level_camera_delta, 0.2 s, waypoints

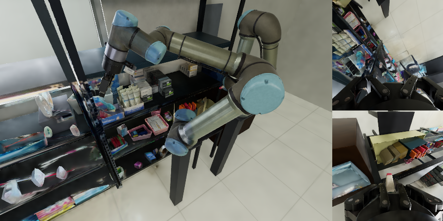R 601 752 1288, -62 62 48, -78 -39 -50, 30. L -266 376 586, -45 89 0, 0 0 -100, 88. Camera 785, 1 64 77, 100 -1 0

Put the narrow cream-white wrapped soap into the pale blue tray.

R603497578518507489470 L500500500500500500500
